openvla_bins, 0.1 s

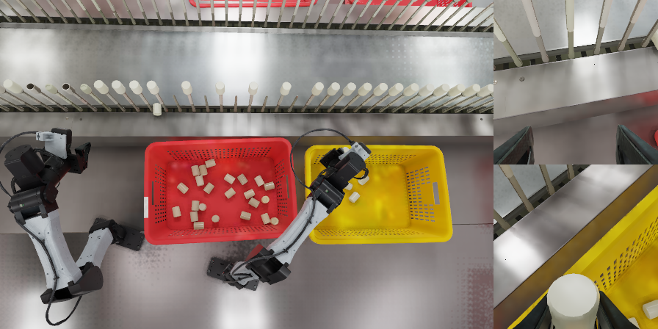R 318 -37 973, 42 -50 76, 74 68 4, 27. L -507 -59 884, 8 -62 78, 99 16 2, 56. Camera 1081, 6 -17 -98

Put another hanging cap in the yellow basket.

138 135 129 125 127 133 55 128 128 128 128 128 128 146
